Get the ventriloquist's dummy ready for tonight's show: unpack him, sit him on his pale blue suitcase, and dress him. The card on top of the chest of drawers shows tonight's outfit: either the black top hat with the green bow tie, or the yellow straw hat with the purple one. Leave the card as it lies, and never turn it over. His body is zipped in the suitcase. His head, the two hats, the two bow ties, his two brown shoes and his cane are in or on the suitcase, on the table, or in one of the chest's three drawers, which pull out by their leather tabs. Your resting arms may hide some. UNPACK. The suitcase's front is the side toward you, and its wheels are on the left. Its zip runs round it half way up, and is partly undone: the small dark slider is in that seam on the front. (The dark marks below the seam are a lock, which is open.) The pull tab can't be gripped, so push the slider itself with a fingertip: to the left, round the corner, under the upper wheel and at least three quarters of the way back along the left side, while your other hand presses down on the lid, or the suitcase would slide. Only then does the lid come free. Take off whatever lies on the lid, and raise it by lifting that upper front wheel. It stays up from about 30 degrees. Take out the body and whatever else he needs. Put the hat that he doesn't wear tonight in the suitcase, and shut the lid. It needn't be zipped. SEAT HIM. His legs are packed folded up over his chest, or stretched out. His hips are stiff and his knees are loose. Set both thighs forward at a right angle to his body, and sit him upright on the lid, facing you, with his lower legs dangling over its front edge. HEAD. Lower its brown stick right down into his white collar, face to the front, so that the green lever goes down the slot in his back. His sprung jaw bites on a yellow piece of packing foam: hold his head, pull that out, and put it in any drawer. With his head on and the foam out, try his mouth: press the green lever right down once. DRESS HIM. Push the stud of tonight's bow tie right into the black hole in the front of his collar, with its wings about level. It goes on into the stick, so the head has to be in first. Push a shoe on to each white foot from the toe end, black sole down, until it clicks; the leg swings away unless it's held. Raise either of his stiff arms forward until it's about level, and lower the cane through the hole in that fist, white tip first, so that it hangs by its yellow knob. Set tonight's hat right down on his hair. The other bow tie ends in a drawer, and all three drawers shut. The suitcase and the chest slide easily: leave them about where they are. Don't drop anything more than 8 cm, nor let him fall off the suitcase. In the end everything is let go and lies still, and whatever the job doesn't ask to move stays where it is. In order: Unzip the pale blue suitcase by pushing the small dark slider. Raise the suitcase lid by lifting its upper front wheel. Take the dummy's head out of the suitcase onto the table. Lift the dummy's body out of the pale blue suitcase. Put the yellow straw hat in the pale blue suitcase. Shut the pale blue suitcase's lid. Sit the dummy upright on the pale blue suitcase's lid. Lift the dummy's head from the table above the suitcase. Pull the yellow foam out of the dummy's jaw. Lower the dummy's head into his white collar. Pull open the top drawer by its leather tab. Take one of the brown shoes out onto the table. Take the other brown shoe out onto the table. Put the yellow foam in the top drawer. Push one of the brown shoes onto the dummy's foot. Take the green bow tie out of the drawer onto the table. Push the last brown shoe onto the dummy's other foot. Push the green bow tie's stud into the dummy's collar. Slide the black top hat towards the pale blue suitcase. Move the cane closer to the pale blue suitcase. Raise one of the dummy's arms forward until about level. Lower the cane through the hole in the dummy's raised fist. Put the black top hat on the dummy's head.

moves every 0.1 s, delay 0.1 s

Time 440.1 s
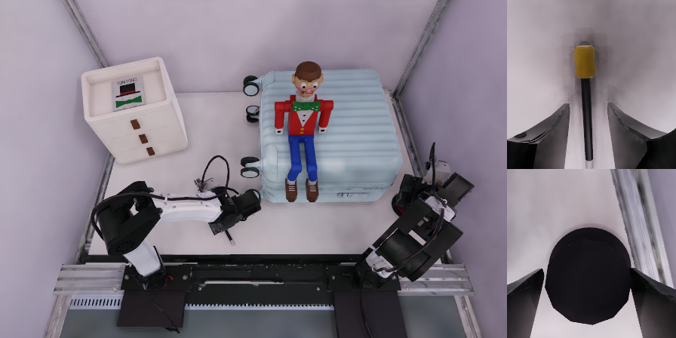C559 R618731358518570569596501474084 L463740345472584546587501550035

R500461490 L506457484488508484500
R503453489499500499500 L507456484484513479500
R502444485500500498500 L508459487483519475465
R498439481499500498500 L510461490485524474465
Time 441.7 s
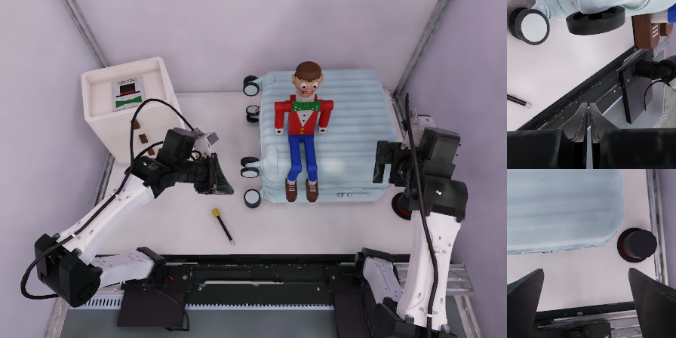C559 R573670350507565576600496495084 L477688351575561527566432470000

R452492507505513505500 L517443536541528479500
R455488518509515503500 L516445538543528480500
R455485523512515501500 L516449545545527481500
R451485525514513500500 L517454550546527482500
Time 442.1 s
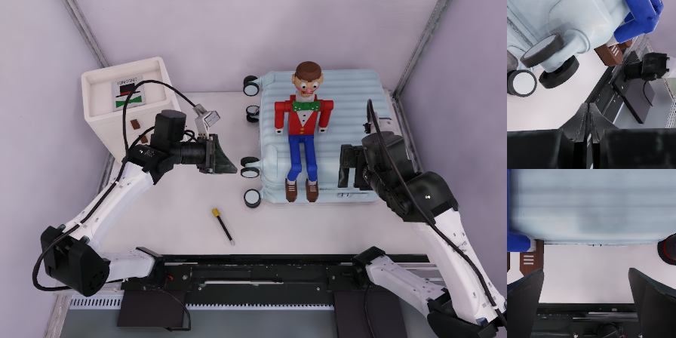C559 R555669349500563577600501500084 L480678361587543525549434442000

R447483517517509500500 L521462557548526483500
R445481510520506501500 L525468562549526484500
R449480499522504503500 L532473563550524485500
R453482494522503504500 L536475561551523486500
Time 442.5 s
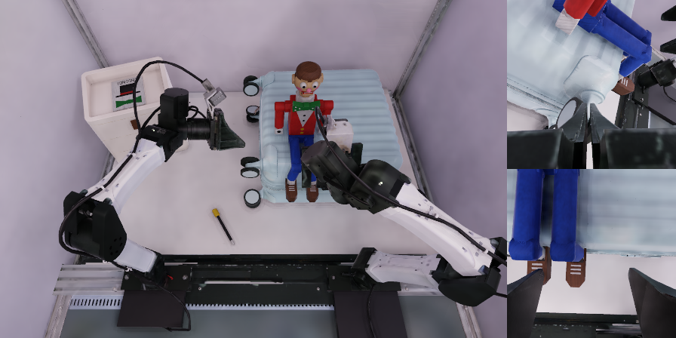C559 R531671351497557582600498506084 L488673381596522515524455414000

R473494502518506504500 L537475550549520486500
R490507512514508503500 L537474540547518486500
R503508517510510501500 L526475520537514489500
R506501514508508500500 L517475506528511492500
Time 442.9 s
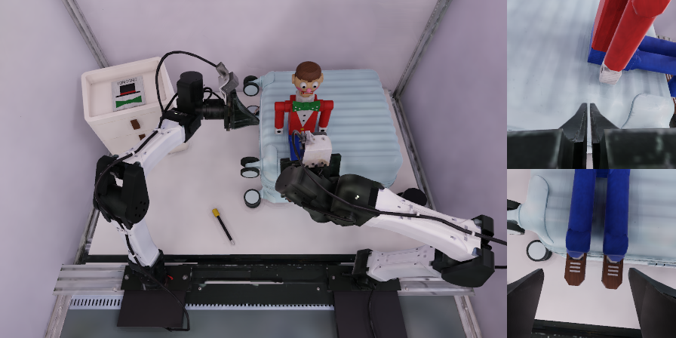C559 R523673349493549587600500508084 L497673396599510508510480403000

R504489511508506501500 L507477498520507494500
R505489509507506500500 L503479497516505495500
R507491508507506498500 L502484497513504496500
R508493508506506498500 L502486497511504497500
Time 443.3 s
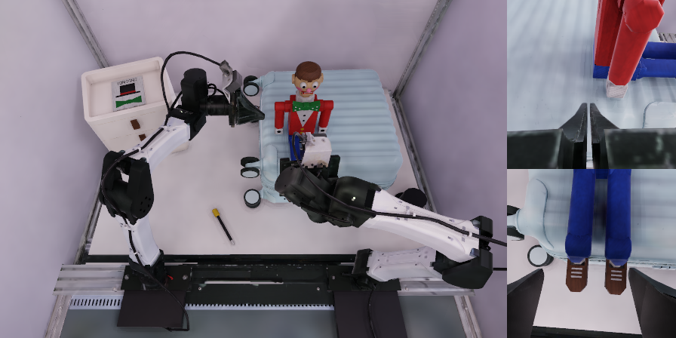C559 R522674350494547588600502506084 L500670398600506504504493400000

R507494507505505498500 L501488497509503497500
R505496505504504498500 L501490497506502498500
R503497503502503498500 L501492498504501499500
R501499502 L500495498
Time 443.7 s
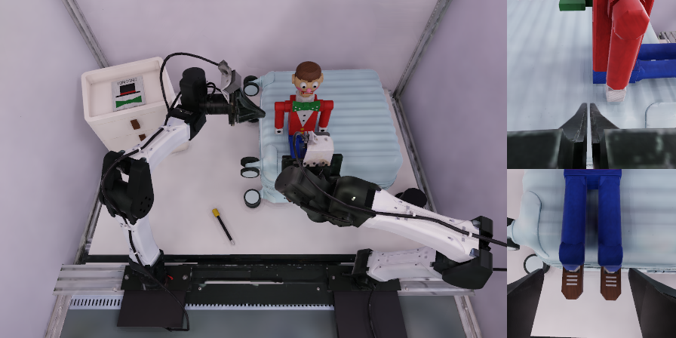C559 R524672351498543590600501502084 L500668397600503501501499400000

L500496499
L499497499
L499498499
L499498499
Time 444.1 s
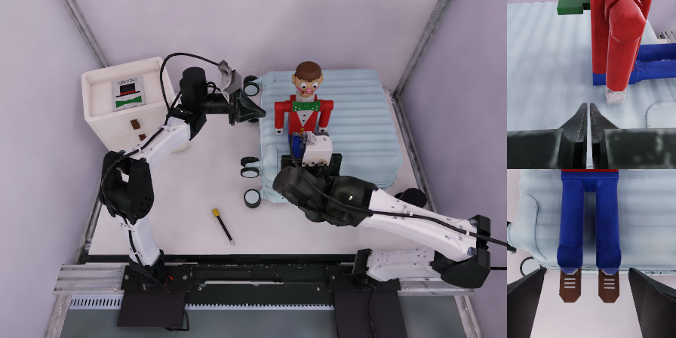C559 R524672352499542591600500501084 L500668397600503501501501400000

L499498499
hold
hold
hold
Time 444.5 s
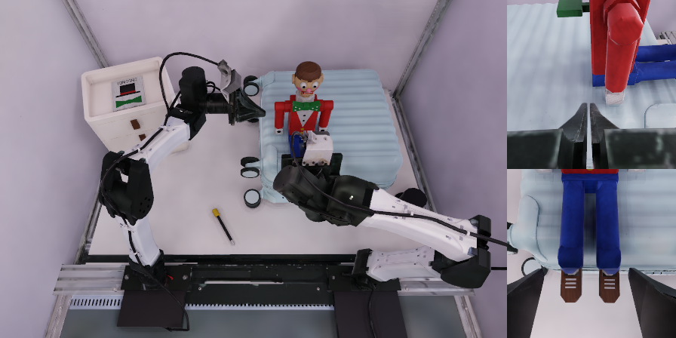C559 R524672352499542591600500501084 L500667397600503501501501400000

L500502501
L500502501
L500502501
L500502501
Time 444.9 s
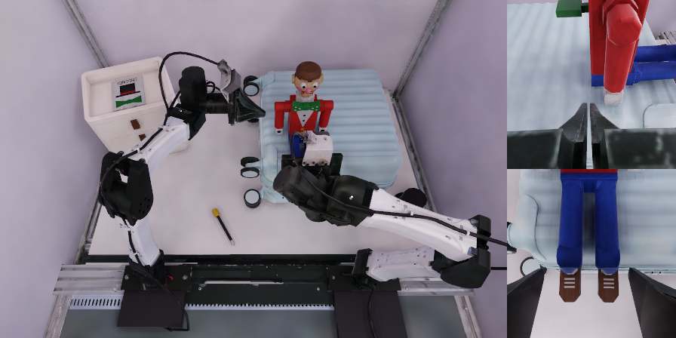C559 R524672352500543590600500501084 L500667397600503501501501400000

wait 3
R500503506 L503501501
R501505513 L506501501
R501508520499501500500 L513501501
R498510522 L519501501
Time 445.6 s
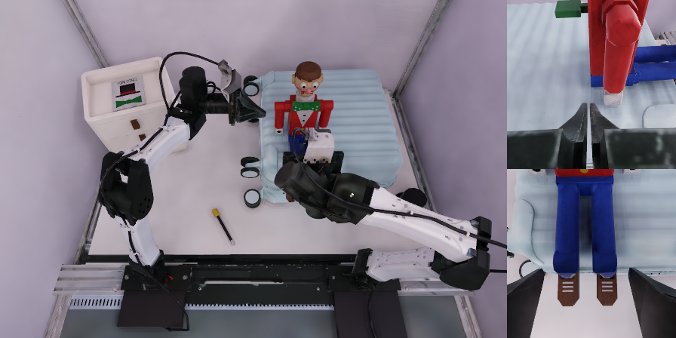C559 R526672355502543590600501497084 L501666396600503501501501400000

R496510514 L516502502
R493511513500497498500 L516507505497500500500
R493511512500497498500 L514511508496499501500
R495511514 L515513509495499501500
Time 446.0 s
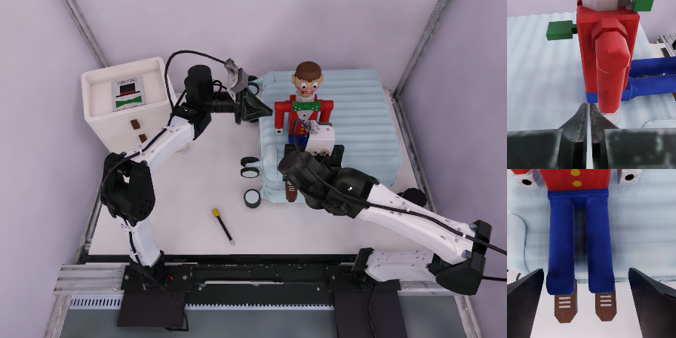C559 R526673360503543590600501496084 L506663395600502499499504400000

R496510511 L513514507495499501500
R495508506 L511514506495499501500
R494506502500497499500 L510513507495499501500
R495507501 L511513508495499501500
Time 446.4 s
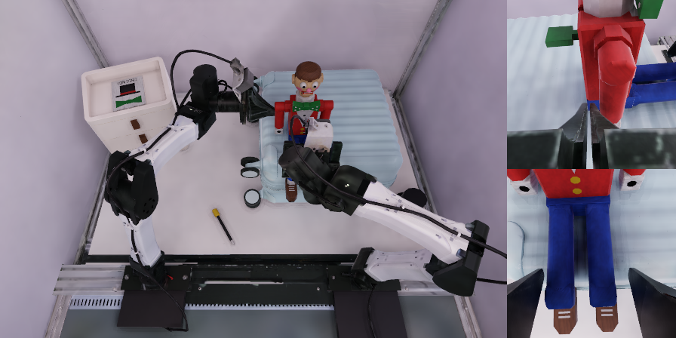C559 R526674362503543590600501496084 L509664395600502499499504400000

R496507501 L513512508495499501500
R496507501 L513513507495499501500
R497506501 L510514506495499502500
R498503500 L506514506495499502500
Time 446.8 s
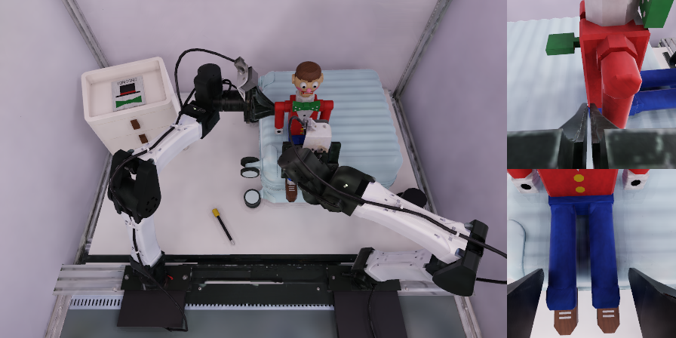C559 R525676362502544590600500497084 L512663395600502499499504400000

L504515507495499502500
R500500500500500500460 L503515507495499501500
R500500500500500500460 L503515507495499501500
R500500500499500500460 L503515507495499501500
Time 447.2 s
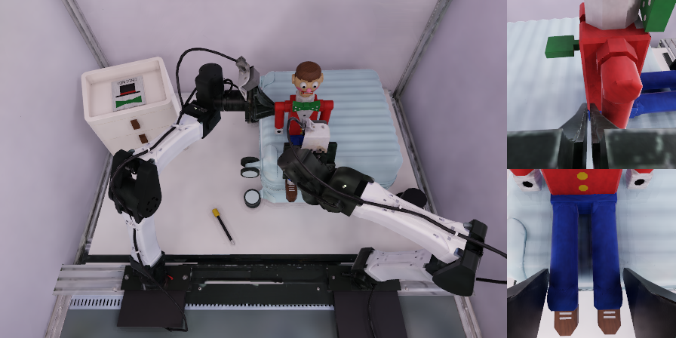C559 R525676362502544590600500498067 L512663395600502499499503400000

R501500500500500500460 L503513506496499501500
R501500500500500500460 L502507504
R501500500500500500460
L500497499
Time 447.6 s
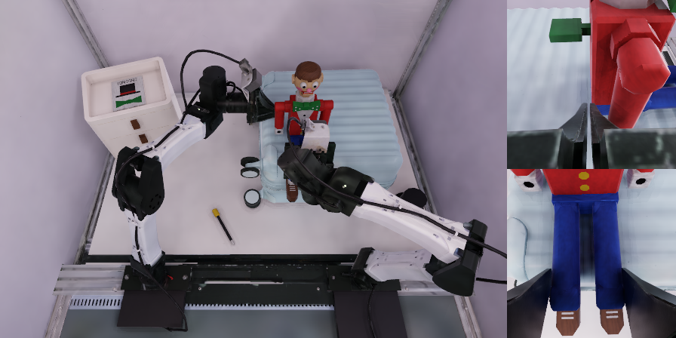C559 R525676362502544590600500498067 L513668397600504500500498400000

L500497499
L500497499
L500498499
L499498499
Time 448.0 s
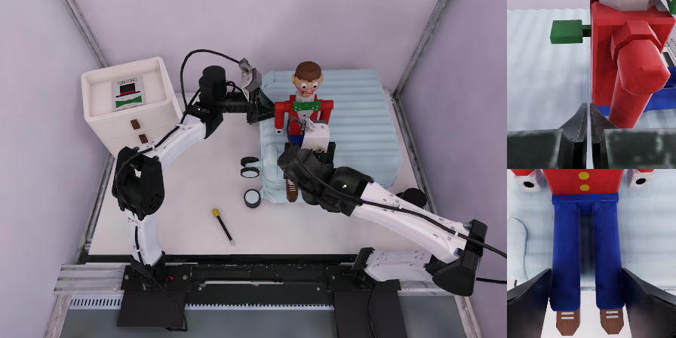C559 R525676362502544590600500498067 L513667397600504500500498400000

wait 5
L499499495
L499500492
L500501483501500498500
L499503475500500496500
L499501469500500494500
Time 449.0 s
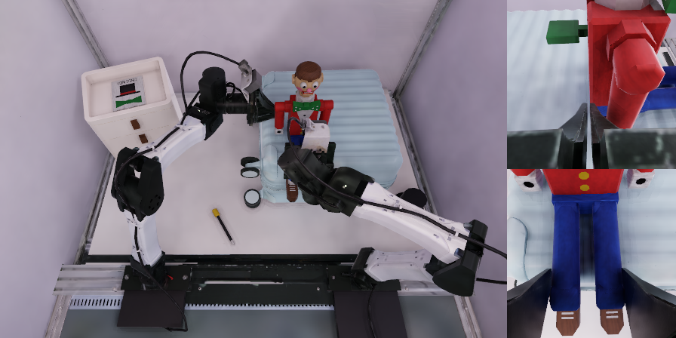C559 R525676362501544590600500499067 L513669394600503500500498400000

L500496470501500492500
L501492468501501491500
L503488464501503491500
L503483462501503491500
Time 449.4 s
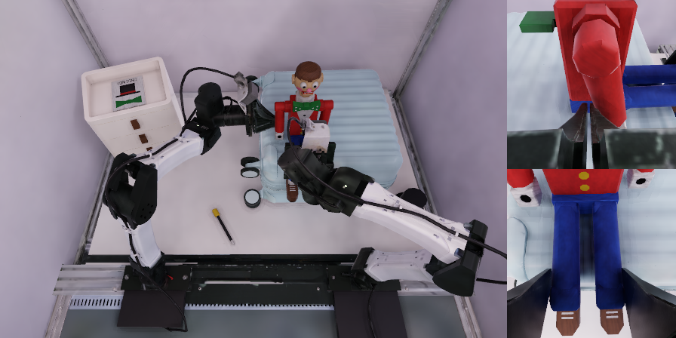C559 R525676362501544590600500499067 L512669388600496504504498400000

L503478462501504491500
L503475466502504491500
L503472469502504491500
L503472473503503492500
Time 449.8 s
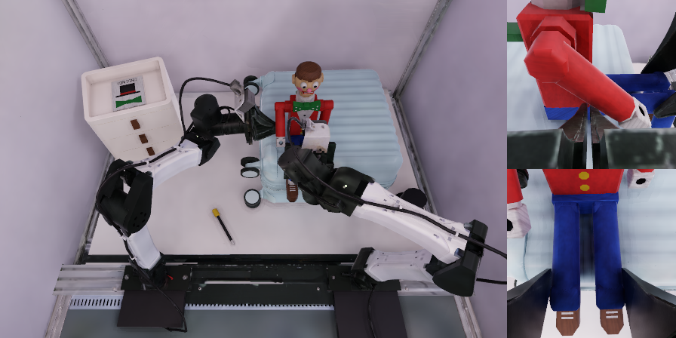C559 R525676362501544590600500499067 L512666381599490503502497400000

L502471475503502492500
L501476480503502493500
L501481484503501494500
L501487489502501496500
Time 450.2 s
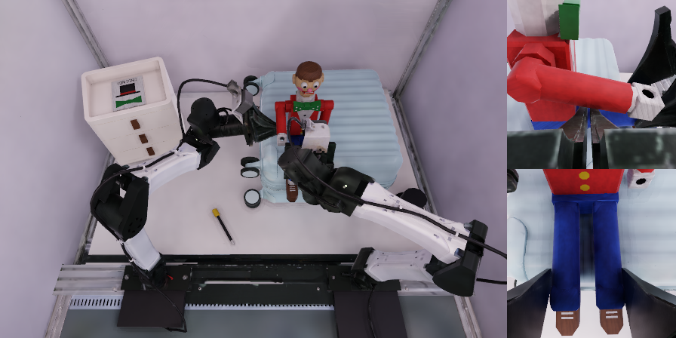C559 R525676362501544590600500499067 L513661377599486501501497400000

L501491491502501497500
L501492491502501498500
L501492491502501498500
L501493492
